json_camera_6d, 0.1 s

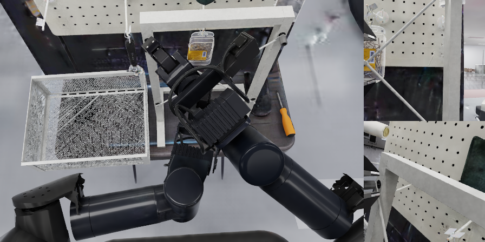R -54 -140 607, -54 -64 54, 41 37 84, 22. L 65 -104 748, 21 -89 40, 0 41 91, 54. Camera 925, 0 -41 -91
{"right": {"position": [-0.054, -0.140, 0.607], "rotation": [0.736, -0.673, -0.066, 0.409, 0.366, 0.836], "gripper": 0.022}, "left": {"position": [0.065, -0.104, 0.748], "rotation": [0.977, 0.193, -0.087, 0.000, 0.407, 0.913], "gripper": 0.054}}

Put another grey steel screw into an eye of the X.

{"right": {"position": [-0.051, -0.118, 0.599], "rotation": [0.734, -0.676, -0.063, 0.409, 0.366, 0.836], "gripper": 0.022}, "left": {"position": [0.053, -0.079, 0.740], "rotation": [0.976, 0.198, -0.091, 0.000, 0.414, 0.910], "gripper": 0.055}}
